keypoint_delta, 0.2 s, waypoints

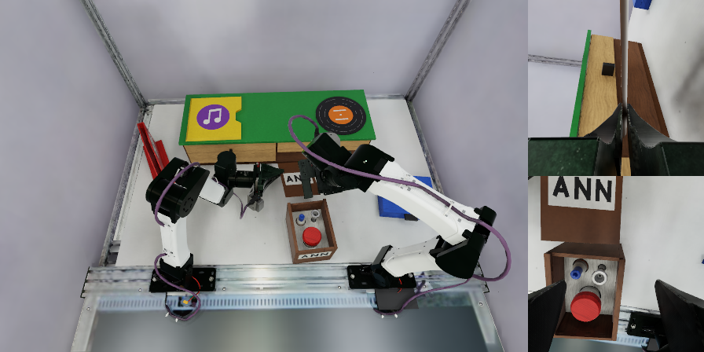R 151 739 386, -10 86 50, 98 -1 20, 91. L 35 850 496, 100 7 -3, -7 97 -23, 5. Camera 956, -2 87 50, 100 2 0

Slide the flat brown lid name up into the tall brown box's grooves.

R472501507501492520513492504 L500479510501483501498490491
